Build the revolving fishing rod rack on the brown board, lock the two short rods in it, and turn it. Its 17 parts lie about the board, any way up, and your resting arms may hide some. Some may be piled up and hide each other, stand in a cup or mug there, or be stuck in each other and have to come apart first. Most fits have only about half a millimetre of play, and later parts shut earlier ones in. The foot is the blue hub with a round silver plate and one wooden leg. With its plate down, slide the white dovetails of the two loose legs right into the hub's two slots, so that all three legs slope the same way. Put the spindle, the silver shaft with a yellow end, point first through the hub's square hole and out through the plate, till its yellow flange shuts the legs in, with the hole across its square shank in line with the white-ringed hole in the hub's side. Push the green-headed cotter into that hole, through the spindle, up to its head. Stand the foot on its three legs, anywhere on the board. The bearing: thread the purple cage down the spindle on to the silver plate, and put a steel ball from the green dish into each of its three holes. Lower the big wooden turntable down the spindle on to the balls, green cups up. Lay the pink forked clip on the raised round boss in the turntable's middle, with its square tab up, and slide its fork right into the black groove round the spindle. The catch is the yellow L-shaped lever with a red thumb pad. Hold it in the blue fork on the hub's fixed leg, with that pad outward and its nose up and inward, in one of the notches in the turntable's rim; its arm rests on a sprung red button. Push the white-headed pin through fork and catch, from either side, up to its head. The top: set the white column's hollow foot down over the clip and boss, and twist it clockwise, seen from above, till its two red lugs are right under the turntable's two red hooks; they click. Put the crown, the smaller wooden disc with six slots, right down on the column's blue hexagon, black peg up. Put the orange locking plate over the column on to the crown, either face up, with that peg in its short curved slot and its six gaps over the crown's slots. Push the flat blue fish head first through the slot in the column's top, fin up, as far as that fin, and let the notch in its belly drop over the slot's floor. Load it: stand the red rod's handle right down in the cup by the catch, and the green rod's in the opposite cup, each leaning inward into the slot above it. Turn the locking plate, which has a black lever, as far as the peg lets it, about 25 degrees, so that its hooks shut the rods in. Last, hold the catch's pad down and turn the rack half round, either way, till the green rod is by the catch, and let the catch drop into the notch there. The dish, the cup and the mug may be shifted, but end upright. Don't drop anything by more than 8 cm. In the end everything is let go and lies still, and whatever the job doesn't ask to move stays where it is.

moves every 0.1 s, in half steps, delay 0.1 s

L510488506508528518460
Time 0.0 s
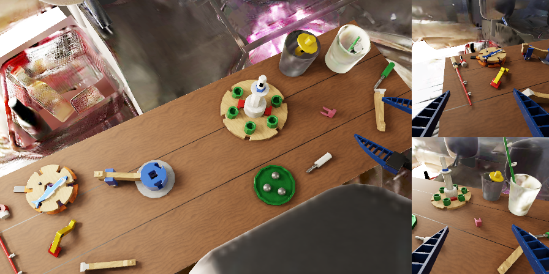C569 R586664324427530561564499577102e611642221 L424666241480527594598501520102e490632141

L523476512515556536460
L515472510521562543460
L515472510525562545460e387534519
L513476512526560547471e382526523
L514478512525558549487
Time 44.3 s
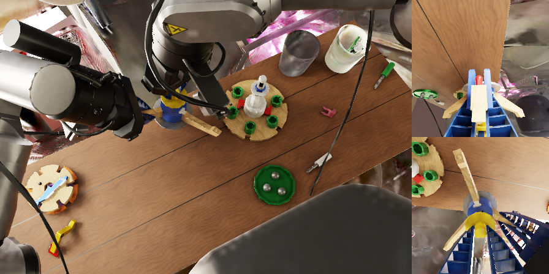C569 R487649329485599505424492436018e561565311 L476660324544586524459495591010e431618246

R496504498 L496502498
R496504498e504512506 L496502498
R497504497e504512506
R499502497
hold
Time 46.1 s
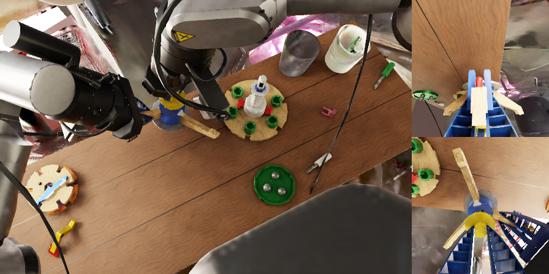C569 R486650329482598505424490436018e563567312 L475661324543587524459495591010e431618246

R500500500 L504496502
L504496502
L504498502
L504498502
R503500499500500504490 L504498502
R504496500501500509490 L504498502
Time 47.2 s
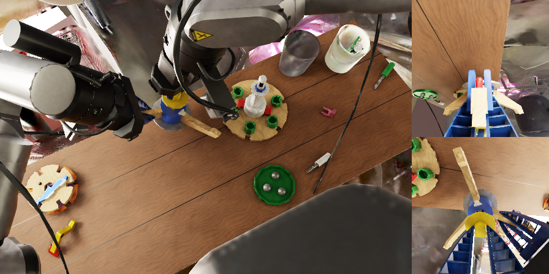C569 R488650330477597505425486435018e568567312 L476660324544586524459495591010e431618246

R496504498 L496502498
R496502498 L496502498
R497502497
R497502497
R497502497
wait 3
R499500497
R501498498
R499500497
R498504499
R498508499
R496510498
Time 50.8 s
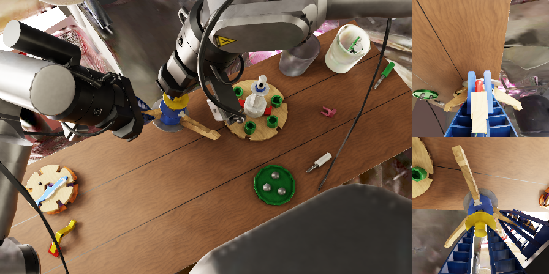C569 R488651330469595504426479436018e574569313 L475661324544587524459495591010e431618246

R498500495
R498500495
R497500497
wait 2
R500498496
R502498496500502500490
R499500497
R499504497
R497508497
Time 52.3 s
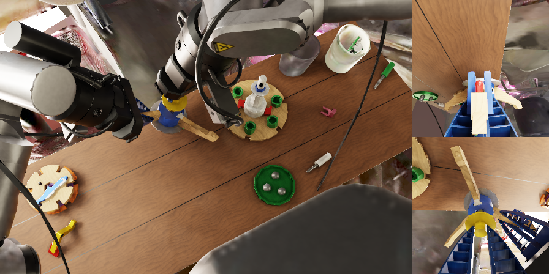C569 R487653330469595505426479436018e574569313 L475662323543587524459495591010e431618246

R499514497 L504494502
R500500500 L506492502
R500500500 L507490503
L507490503
L506492502
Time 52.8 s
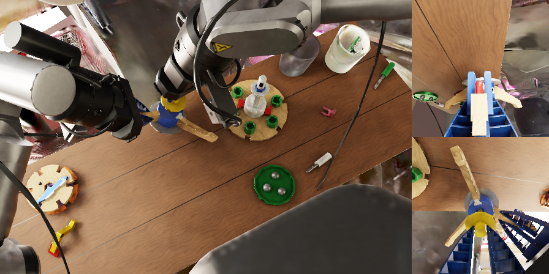C569 R487653330469595505426479437018e573569313 L474662323543587524459496591010e431618246

L506492502
L506492502
R501496498500500494490 L506492502
R501490498500500489490 L506492502
R499488497502498486490 L506492502
R499486497500498485490 L503496503
R497484497500498485490
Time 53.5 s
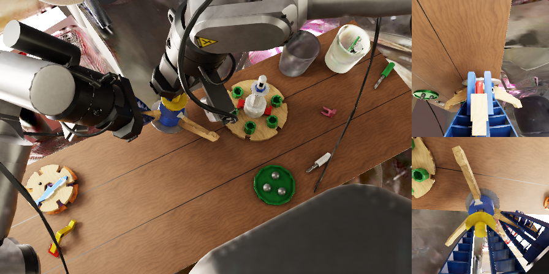C569 R487652330477597505424485436018e568568312 L475661323544587524459495591010e431618246

R497484497499500487490
R496484494499498487490 L496504500
R496482494499498487490 L494506498
R496480494499498487490 L494508498
R495480496499500487490 L492510499
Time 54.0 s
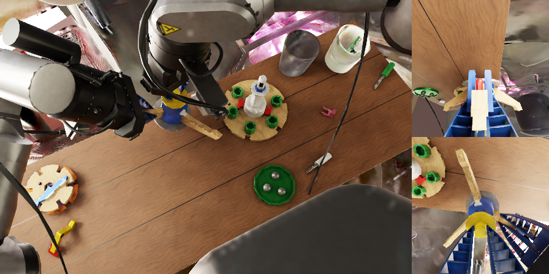C569 R487649329490599504424495436018e559567311 L477659324545586525460495591011e431617246

R495484496501500492490 L490510498
R494490498 L491512496
R496492498 L489512495
R496492498 L489512495
R496492498 L491512496
R496494498 L491512496
R496494498 L489514495
R496494498 L491514496
R496496498 L491514494
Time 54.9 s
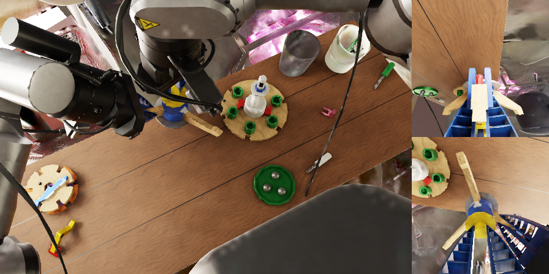C569 R487647329495600505424499436018e555566310 L477659324545586525460494591010e431617246

L491512494
L491512494
L491512494
L491512494
R500500500498506506490 L491512494
R504502502496512509490 L493512495
R504502502497510507490 L493512495
R508506501500510506490 L495508496
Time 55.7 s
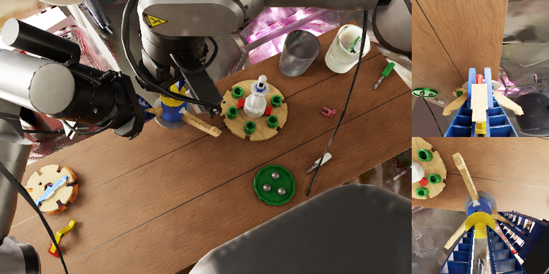C569 R487646329491600504421495439018e557566310 L476660324544586525459494591010e431617246

R511508505499512508490 L495506496
R510508506500510506490 L497504497
R510508506498516504490
R510508506497524503490
R510508508496530500490
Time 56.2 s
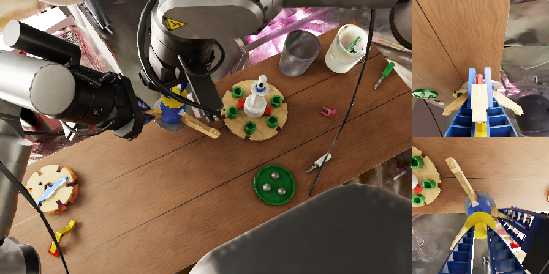C569 R487647329485599503414489450018e562565311 L476661324544586524459495591010e431618246

R510506508496532498490
R508506507496532498490
R509506506496530498490
R509506506497530497490
R509506506497532497490
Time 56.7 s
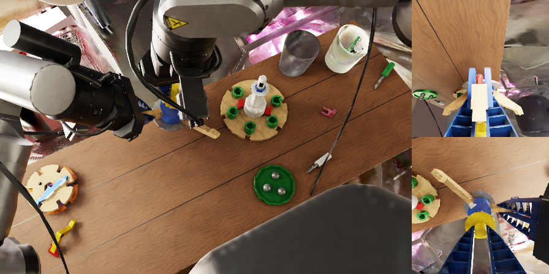C569 R488647329485599503404486476018e562565311 L476661324544586524459495591010e431618246

R508506507499518497490e500510504
R508506507e502512505
R507508505
R508506507
R508506507
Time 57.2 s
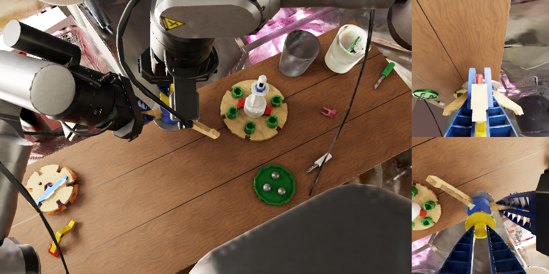C569 R488647329486599503402486486018e561566311 L475661324544587524459495591010e431618246

R508506507
R507504505
R507504505
R507504505
R506502502
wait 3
R500504500500502500490
R498506499
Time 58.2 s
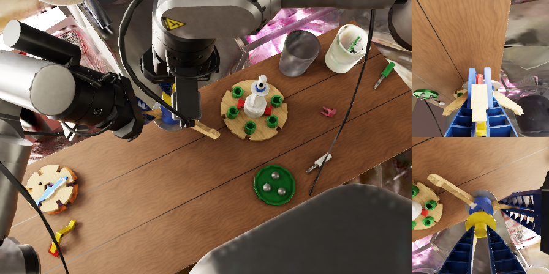C569 R489648329486599503402487487018e561566311 L476661324544587524459495591010e431618246

R496510498499502502490
R496510498
R495510496
R494506498
R496508498
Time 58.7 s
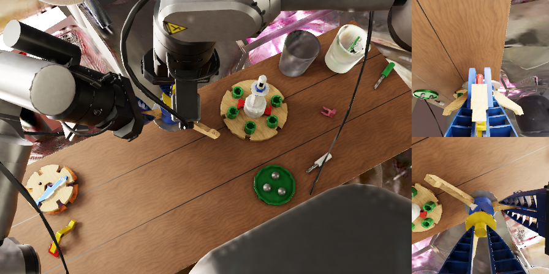C569 R488650330486599503402486488018e561566311 L475661324544587524459495591010e431618246

R496508498
R496506498
R497508497
R497510497
R500500500
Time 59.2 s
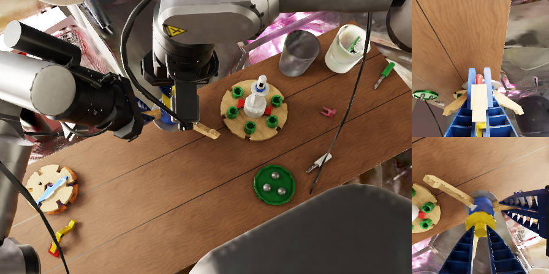C569 R488651330486599504402486488018e561567311 L475661324544587524459495591010e431618246

R500500500
hold
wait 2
R499498497
R500496496
R500496496
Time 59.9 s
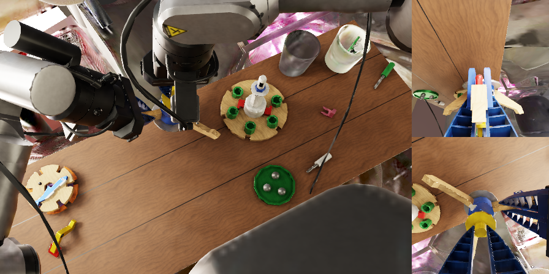C569 R488650330486599504402486488018e561567311 L476661324544587524459495591010e431618246

R498498495
R498498495
R498500495
R498500495
R498500495
R498500495
R497500497
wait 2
R498500499502490501490
R498498499504480502490
R497498501506478500490
R497498501506478500490
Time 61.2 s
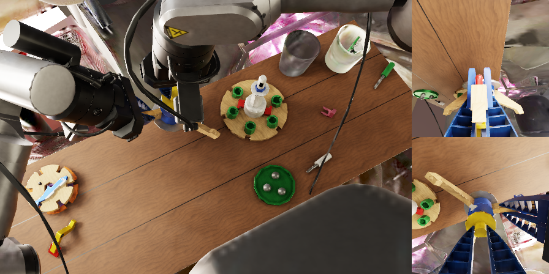C569 R488650329485599504403486479018e562567311 L475661324544587524459495591010e431618246

R497498503506478502490
R498498504504478502490
R497502503502486501490
R497506503
R497508503
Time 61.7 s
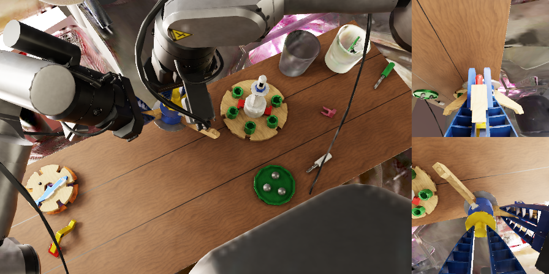C569 R488650329484599504408487464018e562567312 L475661324544587524459495591010e431618246

R497508503
R498506504
R499506502
R497508501
R497510501
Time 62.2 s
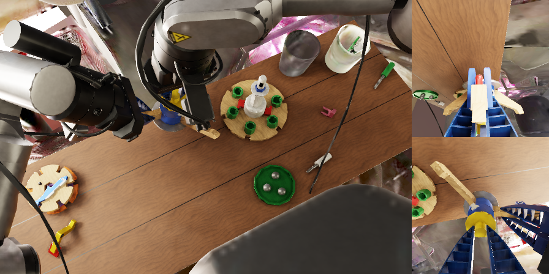C569 R487652329484599504408487463018e562568312 L475661324544587524459495591010e431618246

R497510501
R497508501
R497508501
R497508501
R497510501
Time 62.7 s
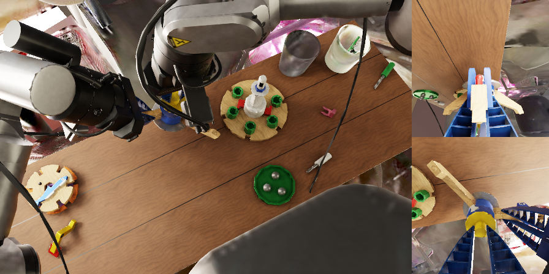C569 R487654329484599505408487463018e562569312 L475661324544587524459495591010e431618246

R497510501
R497508501
R497506501
R497508501
R497510501
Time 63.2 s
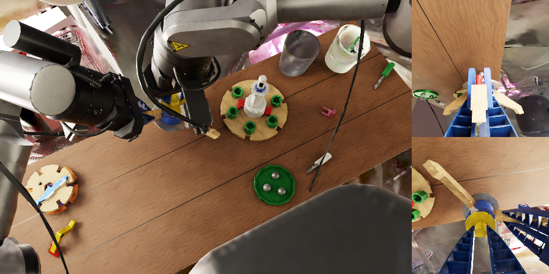C569 R487655329484599505408487463018e561570312 L475661324544587524459495591010e431618246

R497510501
R497508501
R497508501
R497508501
R497510501
